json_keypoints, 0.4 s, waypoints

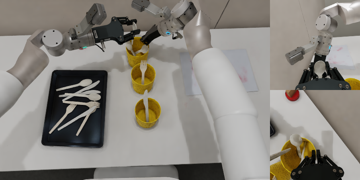R 670 -54 105, 27 47 -84, 85 -53 -2, 4. L 611 -20 256, 30 -95 -10, -95 -28 -14, 30. Camera 149 -10 852, 38 -1 -93, -3 -100 0
{"right": {"points": [637.6, -110.4, 205.5, 659.7, -47.9, 104.8, 680.2, -60.6, 104.3]}, "left": {"points": [575.7, 94.4, 268.1, 587.6, -26.6, 252.6, 635.1, -12.5, 259.9]}}

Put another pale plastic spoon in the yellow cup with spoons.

{"right": {"points": [636.5, -110.5, 204.6, 661.1, -48.6, 104.2, 678.1, -59.2, 103.9]}, "left": {"points": [581.4, 89.2, 213.8, 607.5, -27.7, 201.1, 626.5, -22.0, 204.0]}}
